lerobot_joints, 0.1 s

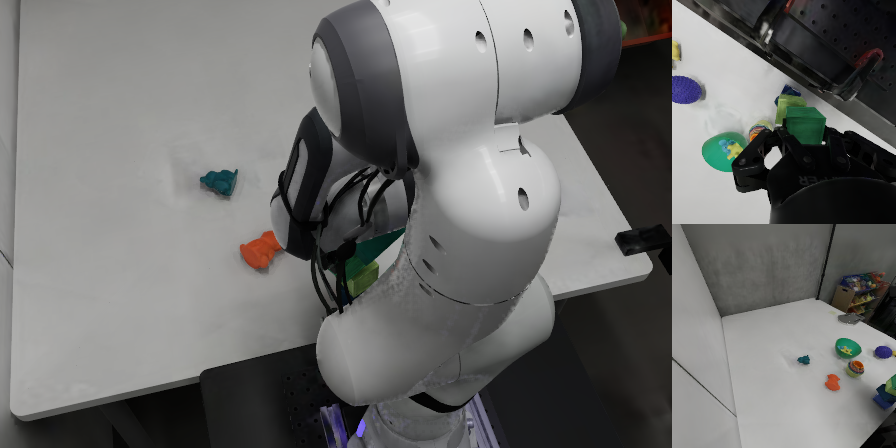R joints 5 -5 -3 -174 -3 169 -24, 299 17 191, 1 0 -100, -50 86 0, 55. Camera -293 183 1159, 56 -14 -82, -25 -97 0
{"j1.pos": 5.0, "j2.pos": -5.4, "j3.pos": -2.8, "j4.pos": -173.9, "j5.pos": -3.4, "j6.pos": 168.9, "j7.pos": -24.1, "grip.pos": 62}

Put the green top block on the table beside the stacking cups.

{"j1.pos": 3.8, "j2.pos": -10.9, "j3.pos": -4.3, "j4.pos": -172.8, "j5.pos": -3.9, "j6.pos": 161.9, "j7.pos": -25.8, "grip.pos": 16}
